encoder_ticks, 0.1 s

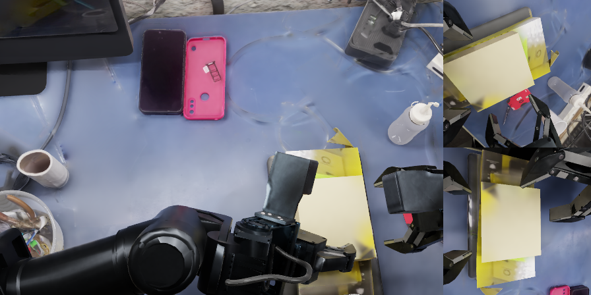R joints 27 -67 7 -133 2 30 58, 253 -253 104, 0 43 -90, 100 1 0, 81. L joints -25 22 -70 -117 103 34 64, 218 -140 122, 18 -54 -82, -43 -79 43, 91. Camera 153 4 860, 28 -2 -96, -7 -100 0
2357,1281,2129,538,2069,2388,2707,81,1766,2294,1252,718,3216,2432,2772,91

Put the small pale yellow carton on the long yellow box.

2384,1267,2088,521,2051,2394,2711,80,1761,2296,1260,701,3236,2435,2793,90
